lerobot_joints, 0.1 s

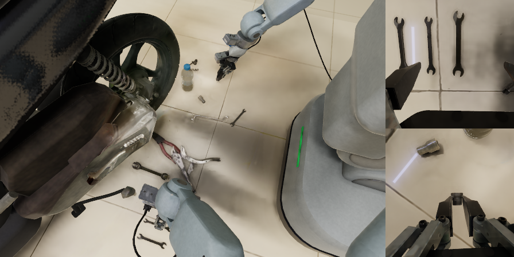R joints -38 30 -37 80 47 -24 -13, 407 -326 72, 31 26 -92, 62 -78 -1, 15. L joints 12 -34 66 -83 -109 27 -31, 432 328 92, 21 0 -98, 1 -100 0, 101. Camera 297 408 956, 14 -43 -89, -95 -31 0
{"right_j1.pos": -38.4, "right_j2.pos": 29.8, "right_j3.pos": -37.4, "right_j4.pos": 80.2, "right_j5.pos": 47.3, "right_j6.pos": -23.6, "right_j7.pos": -12.7, "right_grip.pos": 15, "left_j1.pos": 12.0, "left_j2.pos": -33.9, "left_j3.pos": 65.7, "left_j4.pos": -83.5, "left_j5.pos": -109.4, "left_j6.pos": 27.2, "left_j7.pos": -31.4, "left_grip.pos": 100}

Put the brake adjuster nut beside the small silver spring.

{"right_j1.pos": -33.9, "right_j2.pos": 33.1, "right_j3.pos": -36.4, "right_j4.pos": 70.0, "right_j5.pos": 47.1, "right_j6.pos": -23.6, "right_j7.pos": -17.7, "right_grip.pos": 0, "left_j1.pos": 12.0, "left_j2.pos": -33.9, "left_j3.pos": 65.7, "left_j4.pos": -83.5, "left_j5.pos": -109.4, "left_j6.pos": 27.2, "left_j7.pos": -31.4, "left_grip.pos": 100}
